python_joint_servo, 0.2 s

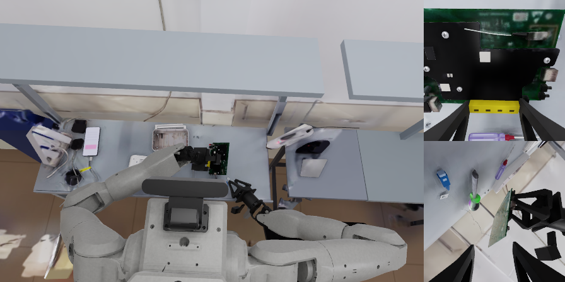R joints -23 -72 89 119 87 -34 -3, 344 -154 100, 73 63 -27, -30 65 70, 43. L joints 27 36 -60 -109 -12 44 51, 437 -33 92, 13 -47 -87, -98 4 -17, 55. Camera 13 -48 1372, 38 0 -92, 5 -100 2
right.servo_j([-0.408, -1.253, 1.555, 2.071, 1.526, -0.592, -0.054])
right.gripper.move(0.043)
left.servo_j([0.466, 0.622, -1.052, -1.895, -0.213, 0.765, 0.888])
left.gripper.move(0.055)

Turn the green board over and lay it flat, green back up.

right.servo_j([-0.369, -1.236, 1.547, 2.005, 1.554, -0.675, -0.153])
right.gripper.move(0.044)
left.servo_j([0.060, 0.456, -0.738, -1.932, -0.034, 0.795, 0.491])
left.gripper.move(0.014)
